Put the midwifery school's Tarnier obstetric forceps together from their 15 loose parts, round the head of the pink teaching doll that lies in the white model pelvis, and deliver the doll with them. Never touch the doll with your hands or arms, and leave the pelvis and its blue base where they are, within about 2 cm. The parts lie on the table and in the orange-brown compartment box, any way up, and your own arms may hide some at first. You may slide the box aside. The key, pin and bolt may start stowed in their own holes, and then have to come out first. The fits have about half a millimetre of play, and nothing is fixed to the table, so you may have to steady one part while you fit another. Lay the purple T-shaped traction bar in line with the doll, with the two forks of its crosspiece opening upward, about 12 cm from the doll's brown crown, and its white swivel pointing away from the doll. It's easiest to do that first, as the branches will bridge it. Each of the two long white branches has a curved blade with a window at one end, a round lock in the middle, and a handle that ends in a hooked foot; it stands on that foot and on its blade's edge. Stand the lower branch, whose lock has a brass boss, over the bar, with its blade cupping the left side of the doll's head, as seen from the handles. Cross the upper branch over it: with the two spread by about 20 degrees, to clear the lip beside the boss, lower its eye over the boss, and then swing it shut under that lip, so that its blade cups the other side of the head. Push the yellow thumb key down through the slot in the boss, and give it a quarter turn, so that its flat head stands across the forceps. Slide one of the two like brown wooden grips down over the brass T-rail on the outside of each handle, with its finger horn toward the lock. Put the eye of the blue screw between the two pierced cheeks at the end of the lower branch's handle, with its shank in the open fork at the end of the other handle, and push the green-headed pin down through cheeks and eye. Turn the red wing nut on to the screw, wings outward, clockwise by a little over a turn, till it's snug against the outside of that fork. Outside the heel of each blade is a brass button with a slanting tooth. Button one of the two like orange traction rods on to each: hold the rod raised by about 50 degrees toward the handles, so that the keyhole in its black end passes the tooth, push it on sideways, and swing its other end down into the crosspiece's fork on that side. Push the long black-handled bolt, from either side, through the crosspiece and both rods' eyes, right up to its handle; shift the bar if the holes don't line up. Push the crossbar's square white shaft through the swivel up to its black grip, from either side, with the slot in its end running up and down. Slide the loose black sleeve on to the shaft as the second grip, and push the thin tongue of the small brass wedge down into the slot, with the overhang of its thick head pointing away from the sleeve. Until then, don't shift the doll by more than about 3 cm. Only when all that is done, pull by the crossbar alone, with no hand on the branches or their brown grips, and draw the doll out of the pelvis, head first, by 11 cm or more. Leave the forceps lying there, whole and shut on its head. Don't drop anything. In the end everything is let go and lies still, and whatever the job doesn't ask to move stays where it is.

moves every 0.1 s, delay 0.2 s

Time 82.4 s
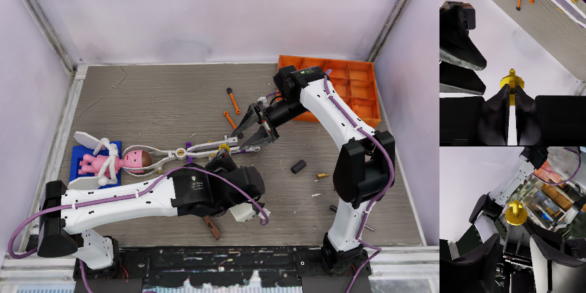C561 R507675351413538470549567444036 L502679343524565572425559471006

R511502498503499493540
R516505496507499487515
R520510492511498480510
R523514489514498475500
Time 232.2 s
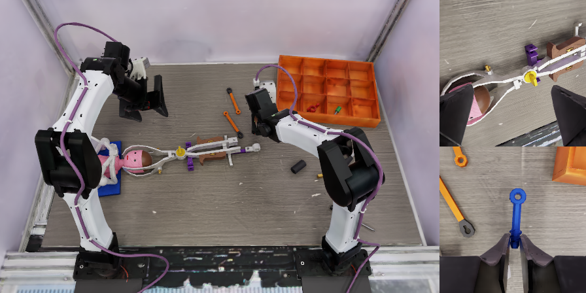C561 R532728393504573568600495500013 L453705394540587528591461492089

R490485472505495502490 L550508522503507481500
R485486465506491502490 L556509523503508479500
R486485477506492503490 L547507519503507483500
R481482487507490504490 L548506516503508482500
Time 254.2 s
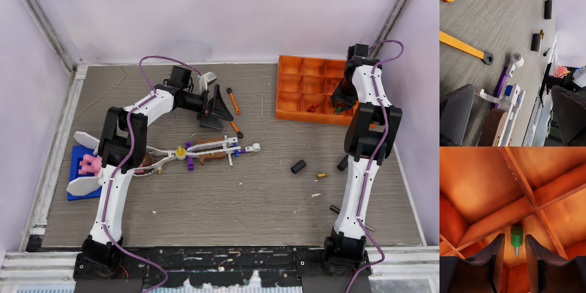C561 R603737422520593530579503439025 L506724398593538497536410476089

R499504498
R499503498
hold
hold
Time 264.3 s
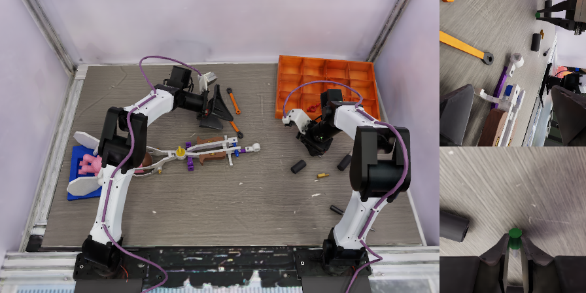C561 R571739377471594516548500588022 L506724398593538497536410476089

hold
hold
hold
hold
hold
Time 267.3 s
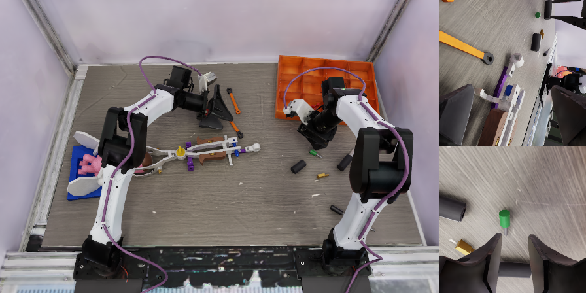C561 R572730381481597513548498587032 L506724398593538497536410476089

R499501488483503475500
R501497489485502473500
R502498488488502479500
R504500487491502486500
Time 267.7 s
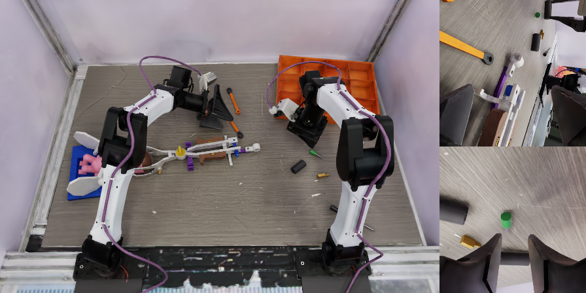C561 R570730381498600502548499588032 L506724398593538497536410476089

R506503486493502491500
R505503489495502494500
R503504492496501495500
R501504493496501496500
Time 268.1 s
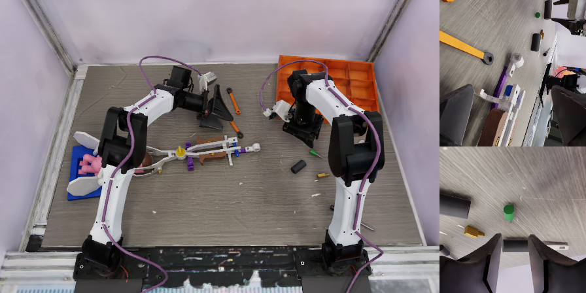C561 R570729380510599497549498587032 L506724398593538497536410476089

R501505494496500497500
R499505495497500498500
R498503498
R498501499
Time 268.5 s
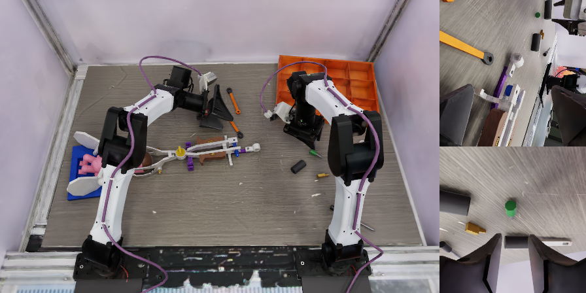C561 R571730379513599493550499587032 L506724398593538497536410476089

hold
hold
hold
hold
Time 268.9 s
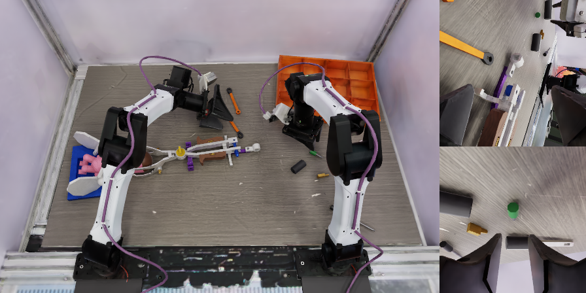C561 R570730378513599493550499587032 L506724398593538497536410476089

R500505500497499496500
R499510499495499492500
R499514499493499489500
R499515499492499487500
R503512500495500490500
R506508500498501493500
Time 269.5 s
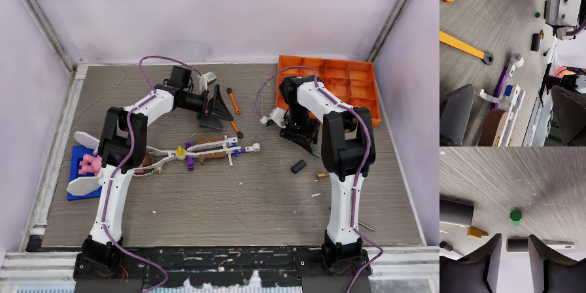C561 R569735378521597487548501588032 L506724398593538497536410476089

R507505499500501496500
R507505499
R506506499
R506509499
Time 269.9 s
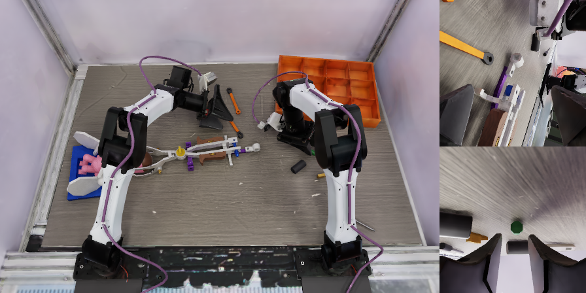C561 R570738377527595485548501588032 L506724398593538497536410476089

R506509500
R507510500
R506508500
R505506500
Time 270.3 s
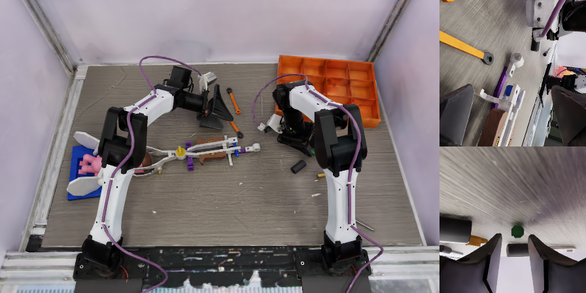C561 R570740377527595485548501588032 L506724398593538497536410476089

R504505501
R504504500
R504504500
R505504500
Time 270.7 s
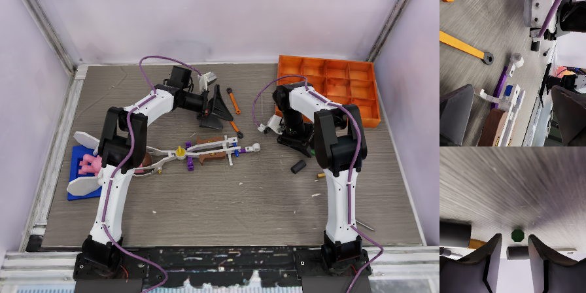C561 R570740377527595485548500588032 L506724398593538497536410476089

R504503500
R504502500
R503501500
R503500500
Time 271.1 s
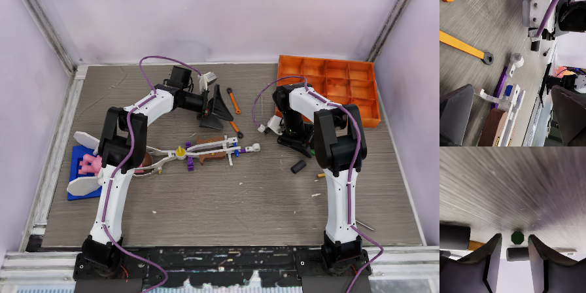C561 R571741377527595485548500588032 L506724398593538497536410476089

hold
hold
hold
R499500500500499500468
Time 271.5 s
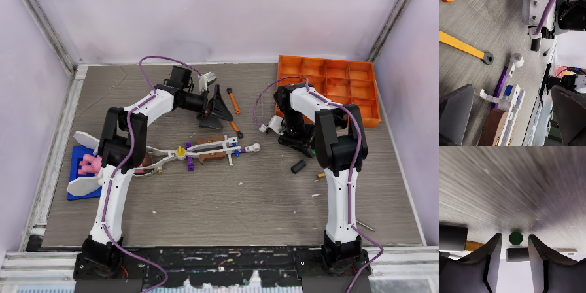C561 R572741377527595485549500587032 L506724398593538497536410476089

R499500500500499500468
R499500500500500500480
R499500500500500500488
R499500500500500500488
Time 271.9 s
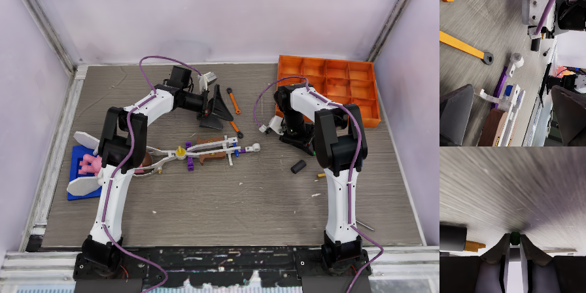C561 R572741377528595485548500588013 L506724398593538497536410476089

R499500500500500500488
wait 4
R500497500
R500494500
R493486501500499504490
R487478502500498508490
R474473504501496516490
R464470507502495522490
R456472507503494527490
R451473508504493529490
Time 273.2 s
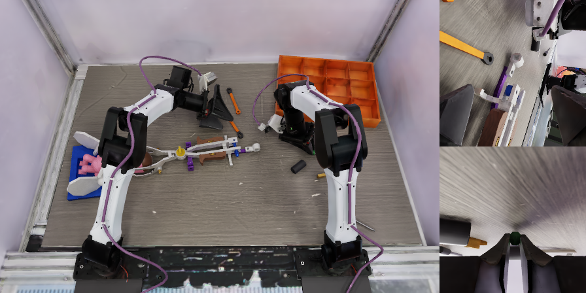C561 R568739377521596484547505588013 L506724398593538497536410476089

R447475508505491531490
R445477508505490531490
R443476509507490532490
R442475512508490532490
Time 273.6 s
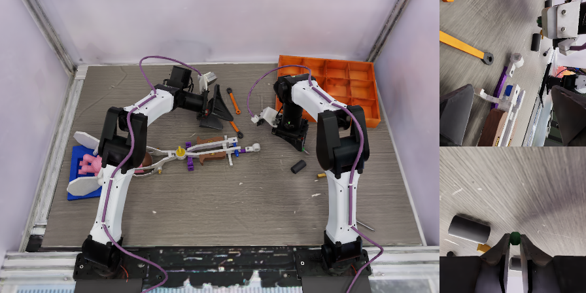C561 R558736378499599484540515591013 L506724398593538497536410476089

R441472513510490533490
R441469514511489533490
R441466514511489533490
R441463514512488534490
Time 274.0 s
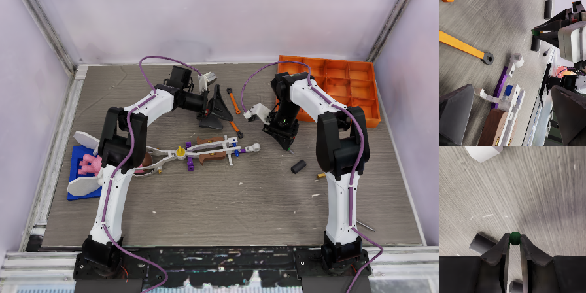C561 R545734379476596485529521593013 L506724398593538497536410476089

R441460513512488534490
R442457513513487534490
R443452511513487534490
R443449510514487534490
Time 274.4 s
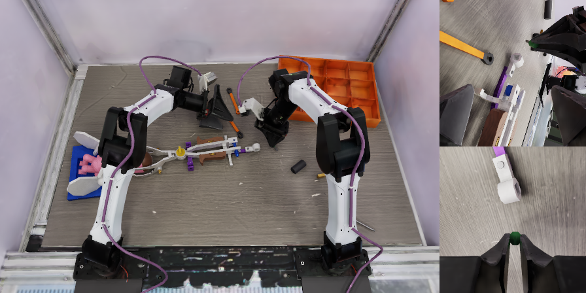C561 R533730381455588486515523596013 L506724398593538497536410476089

R444446508514487535490
R445443507515487535490
R447441505515486535490
R449439503515486535490
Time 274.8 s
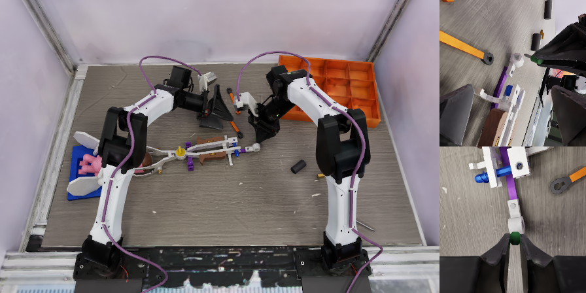C561 R522724382436576486501519598013 L506724398593538497536410476089

R455453502514487532490
R462465502513489528490
R469475501511491523490
R476483499508493518490
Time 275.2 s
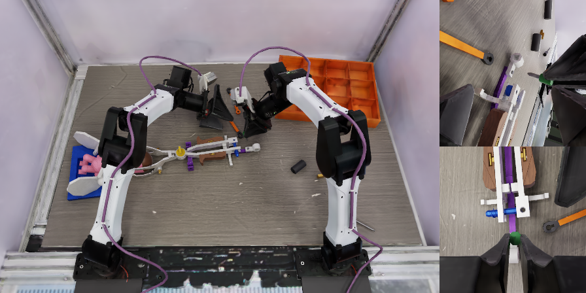C561 R514718382424563485490512599013 L506724398593538497536410476089

R480484500507495514490
R483485500506496512490
R485487499505496511490
R486488499505496510490
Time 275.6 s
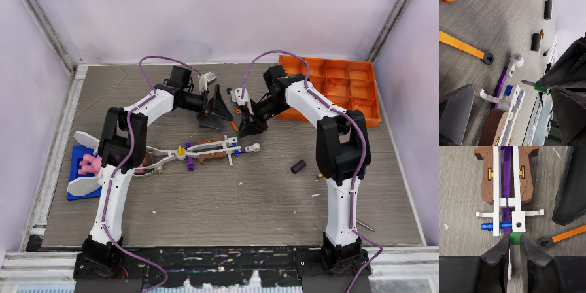C561 R511719382419556484486506599013 L506724398593538497536410476089

R487489499504497509490
R487489499504497509490
R487487498503497509490
R487485498503497509490
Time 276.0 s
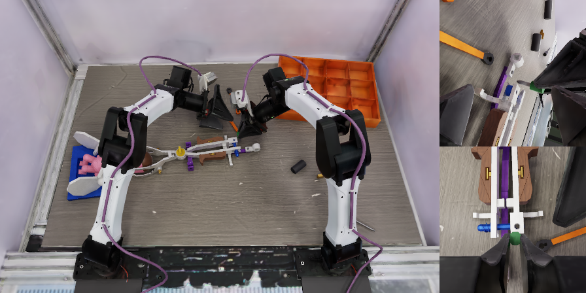C561 R510721382418555485485504599013 L506724398593538497536410476089

R487483498503497509490
R488484498502497508490
R488483497502497508490
R489484497502497507490
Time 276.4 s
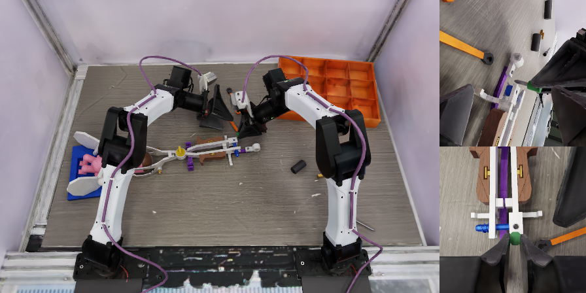C561 R510721383418555485485503599013 L506724398593538497536410476089

R491486499502498506490
R493487499502498505490
R494488499502499504490
R495490499502499503490
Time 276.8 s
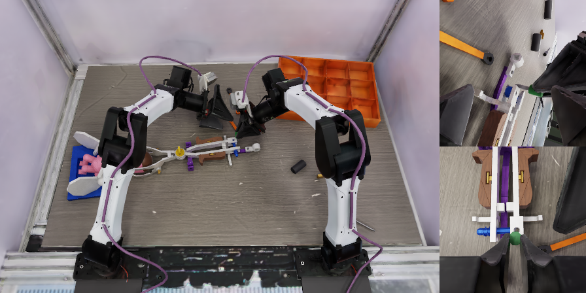C561 R508720382416552484483503599013 L506724398593538497536410476089

R497492500
hold
R505505502
R506507503499502497490
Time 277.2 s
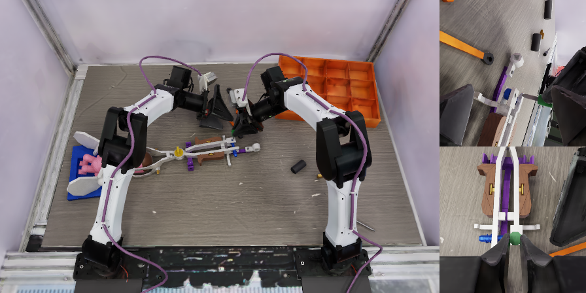C561 R506715381414548484481499598013 L506724398593538497536410476089

R506506503499502497490
R506506502499502497490
R505506502499501497490
R504506501
R504506501
R503505501
R502504501
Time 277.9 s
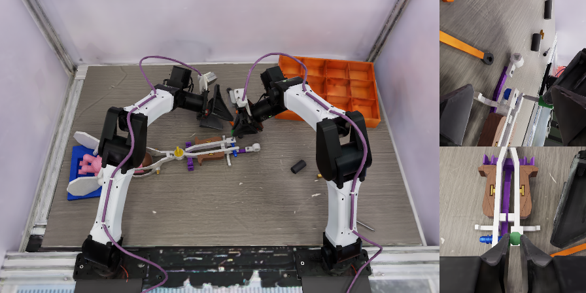C561 R506716381414549484481500598013 L506724398593538497536410476089

R501503501
R501503502
R500502502
R500502502
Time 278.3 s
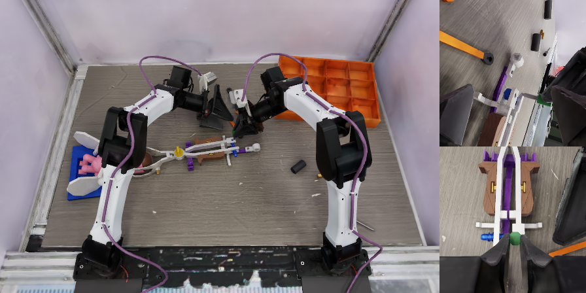C561 R507716381415550483481501598013 L506724398593538497536410476089

hold
hold
hold
hold
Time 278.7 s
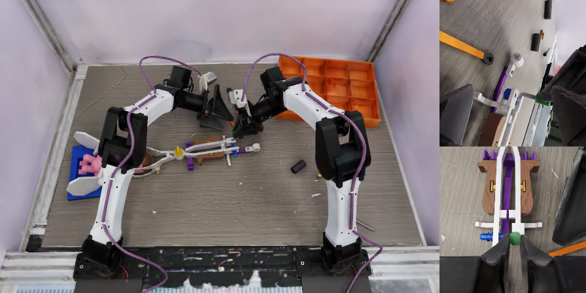C561 R507717381415550483481501598013 L506724398593538497536410476089

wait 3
R500497500 L500500500500500500460
R500495500 L500500500500500500460
R505487500500502499490 L500500500500500500460
R511481499500505498490 L500500500500500500481
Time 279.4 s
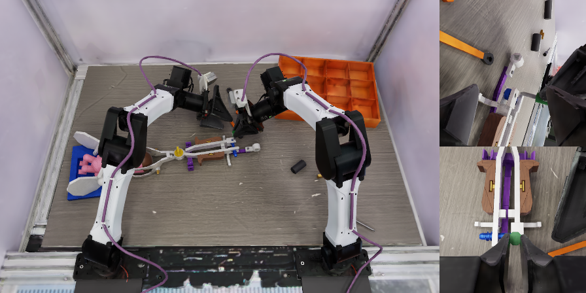C561 R507716382415550484481500598013 L506724398593538497536410476051

R522473498499510496490 L502500499500500502486
R532465497500514494490 L505499499499499503495
R533463495500515493490 L506499499499499504500
R535464490499516493490 L511496497498496509500
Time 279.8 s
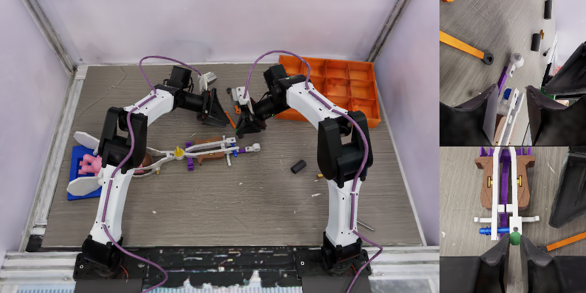C561 R511713383415552489487501599013 L506724398592538497536410476032

R536471487497518492490 L517493495496494514500
R532481485495516492490 L518491494496494514500
R534480485495518492490 L519485493497492517500
R535478485496519492490 L517481492498490519500
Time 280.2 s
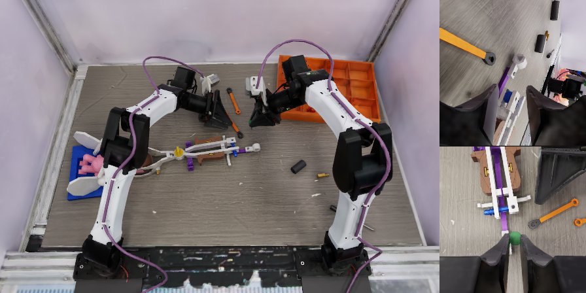C561 R521703382418557502503500600013 L510725396589546497545413480032

R530483484496517494490 L511480495499490517500
R533481483497518494490 L510474493500490518500
R534481481497520494490 L510473492501489520500
R529487483496517495490 L506477494501489518500
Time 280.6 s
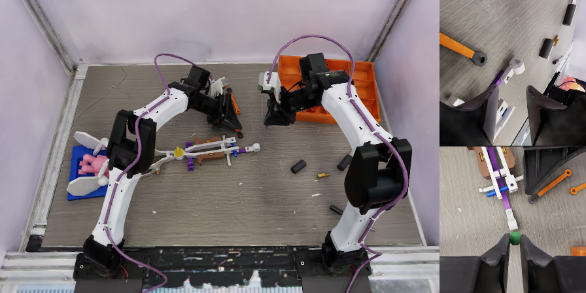C561 R530697381422562513516500599013 L515725393582558499557419485032

R531485481497519495490 L505478489501488519500
R532485480497520495490 L503479485501487521500
R526492481496517496490 L499481490502489517500
R529489479497519496490 L499481489504488519500
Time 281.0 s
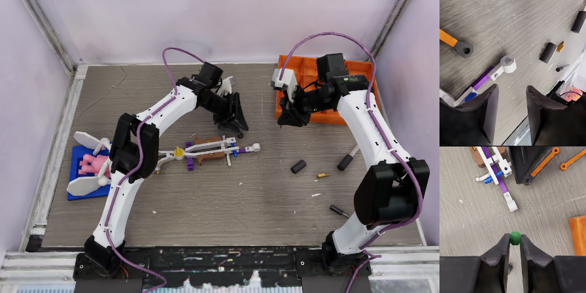C561 R540691377429566526534500594013 L519722388569573504573432491032

R530489477498521496490 L497482488505487520500
R524495481497517497490 L495485485507485523500
R515496487498512498490 L494485483509484524500
R506501494498506499490 L492488483511484525500
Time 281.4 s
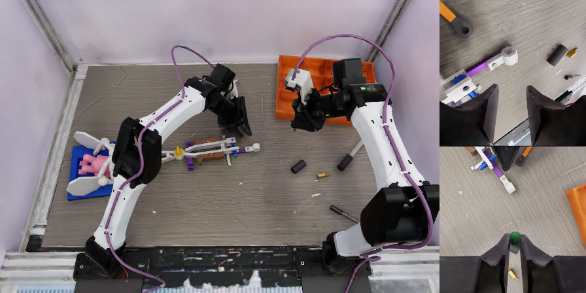C561 R548687371437568537550499587013 L521721383554584510584446496032

R502506496497504499490 L487492485513483525500
R502505497498503499490 L482500488514482525500
R501505497498503499490 L479506489515482525500
R501504498 L476509490517482524500
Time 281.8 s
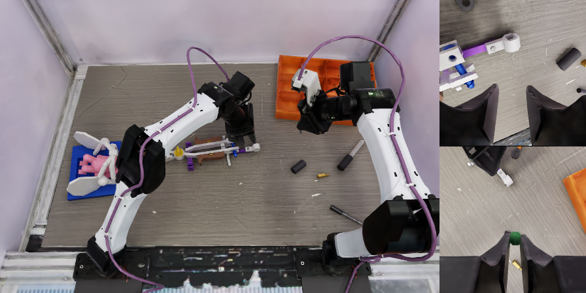C561 R550686371439569539553499585013 L523720376534591522594465500032

L477508492519483522500
R499498500 L479502498517486516500
R499497500 L483495503519487513500
R499497501 L485491507520488510500
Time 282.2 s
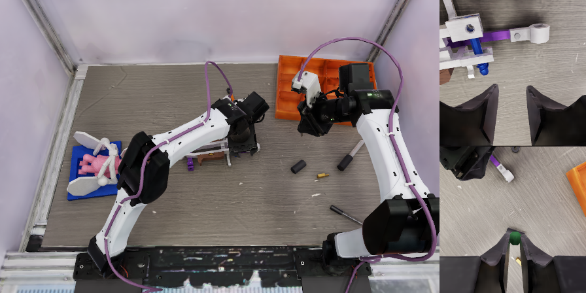C561 R550688370440571538555502583013 L518727369511594533599486507032

R499497501 L485491507520489510500
R499498502 L487490507517491508500
L490488506517492507500
L488488505517492507500
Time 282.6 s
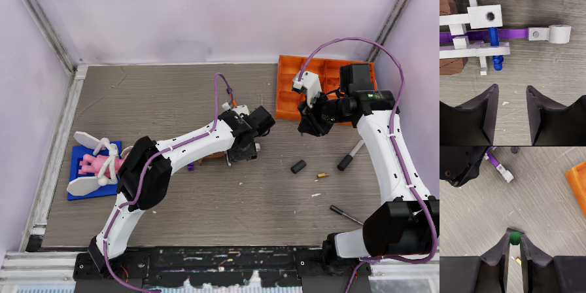C561 R550687370441570539556501583013 L516728368500590544599494512032

L486488504518492507500
L487487502519492507500
L489486505516493505500
L491485509513494503500
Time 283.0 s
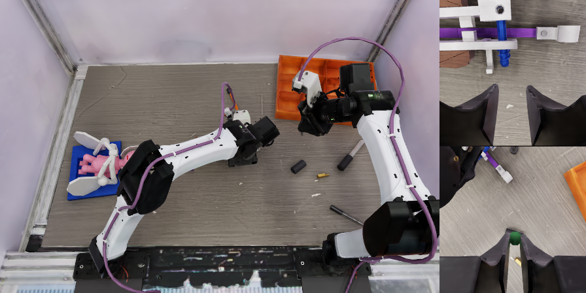C561 R550687370441570540556500583013 L514729366493585552599500514032

L492485511511495502500
L492485510509495502500
L492486509508496502500
L492487509508496502500
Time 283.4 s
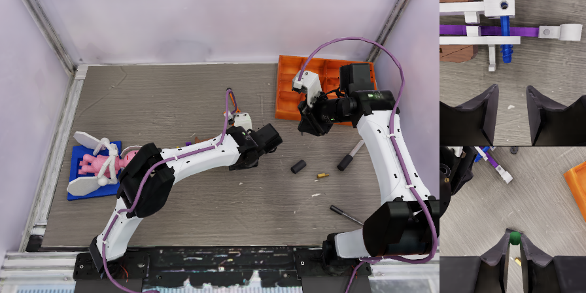C561 R550687370441570540556500583013 L514729366491582556599500516032

L492487508507497501500
L494490505505498501500
L495495503503498501500
L498501502
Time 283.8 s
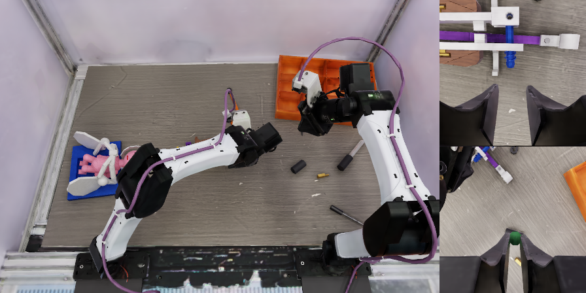C561 R550687370441570540556500583013 L513726367489579560598500518032

L499505500
L500505499
L500505498
L500505499
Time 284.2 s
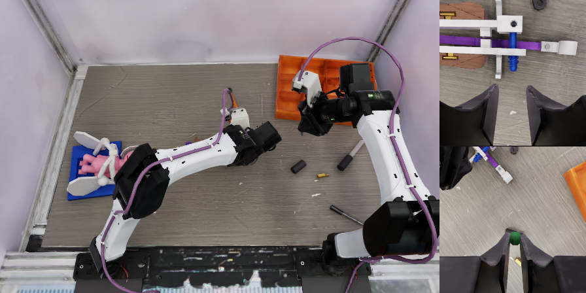C561 R550687370441570540556500583013 L512724368488577562598499520032

L500505499
L500505499
L500505499
L500505499
L500505499
L500505499
L500504499
L501503499
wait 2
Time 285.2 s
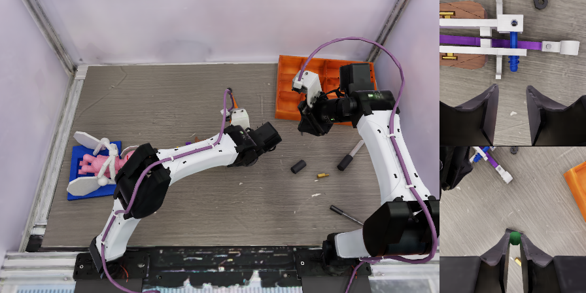C561 R550687370441570540556500583013 L512725368487578562598500520032

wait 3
R502505502500500498490 L501498499
R504510504498500495490 L501498500
R510523510496500489490 L501498500
R516534514494499483490 L501498500
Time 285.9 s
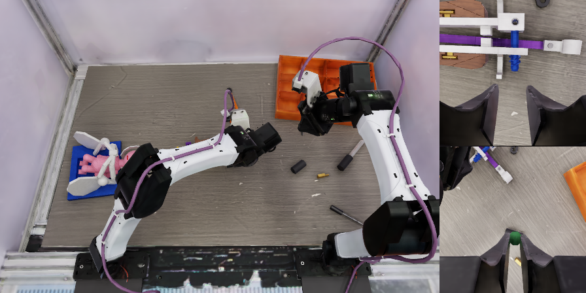C561 R550688370441570539556500583013 L512725368487578561598501520032

R515530511495499484490 L501498500
R519532509494498481490 L501498500
R521532509494498479490 L501498501
R519526506495498482490 L501498501
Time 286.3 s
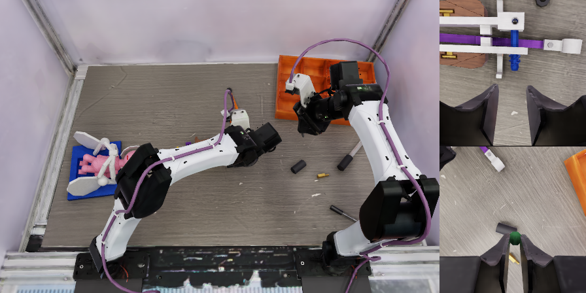C561 R553697374450580533554499584013 L512725368487578561598501520032

R521532504492497479490 L501498501
R524534503491496477490
R527537503490494474490
R528540502489493473490
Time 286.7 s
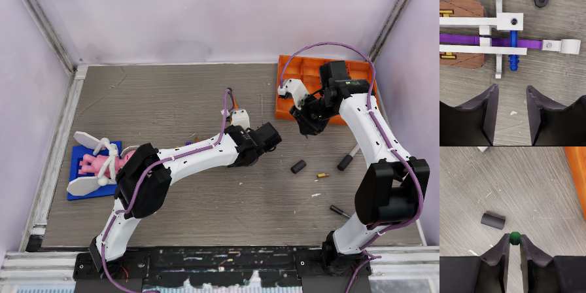C561 R557705378461588528552495585013 L512725368487578561598500520032

R530537499488492472490
R530533499489491472490
R530529499489489472490
R531528497488489472490
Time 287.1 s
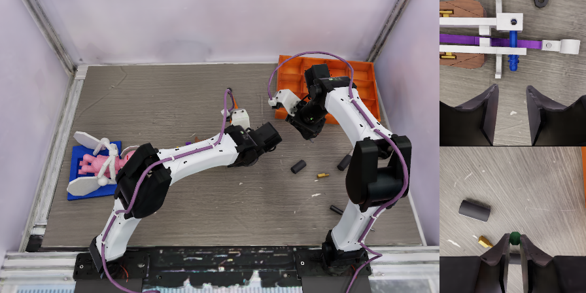C561 R563719380483597515543493590013 L512725368488578561598500520032

R530525496488488472490
R530523496487487472490
R524513495490490479490
R523510495490490480490
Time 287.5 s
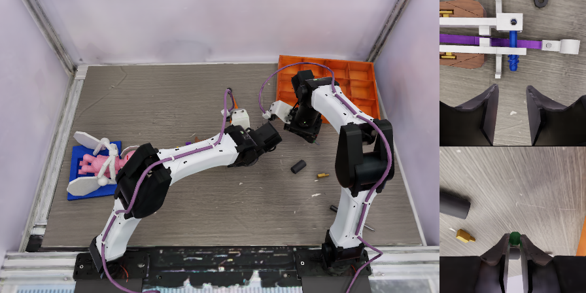C561 R568728382502600507533493594013 L512725368488578561598500520032

R522508494491491481490
R521508494490491481490
R517510492491492484490
R515508491492494488490
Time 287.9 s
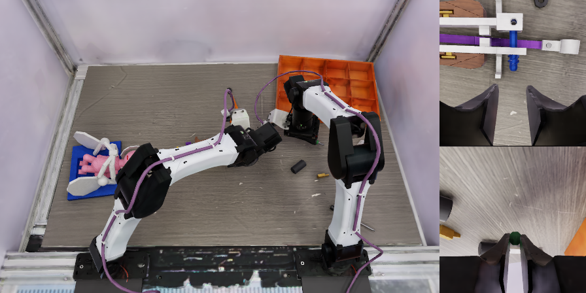C561 R572734383519598501523495597013 L512725368488578561598500520032

R513505491494496490490
R512505491495497492490
R511508491495497492490
R510510491494497492490
